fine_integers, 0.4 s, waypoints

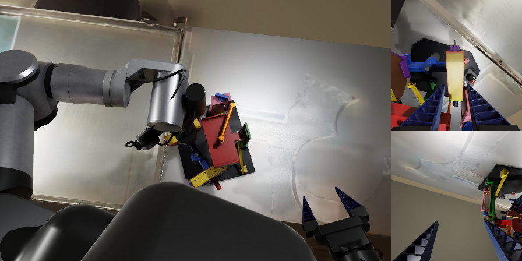R 271 -290 216, 71 36 -60, -59 77 -24, 79. L 317 105 178, 0 -1 -100, 61 80 -1, 40. Camera 140 -1 973, 23 9 -97, 35 -94 0
27082,-29034,21570,-8292,20531,947,7908,31693,10471,17759,10037,29759,-113,4014

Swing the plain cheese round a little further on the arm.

27096,-29027,21594,-8278,20541,950,7866,31668,10447,12744,10159,29712,-118,4075
